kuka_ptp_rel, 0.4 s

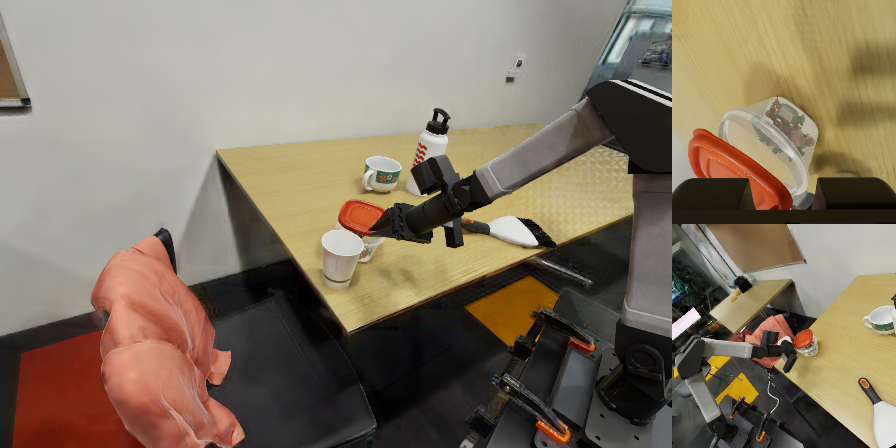R joints -11 114 59 4 0 116, 486 -54 108, 62 -12 -78, -60 57 -56, 10. Camera 173 519 534, 49 -68 -55, -74 -65 14

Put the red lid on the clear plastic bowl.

PTP_REL {A1 -0.06, A2 1.08, A3 0.14, A4 0.91, A5 -0.03, A6 -0.04}
GRIP(5.4)
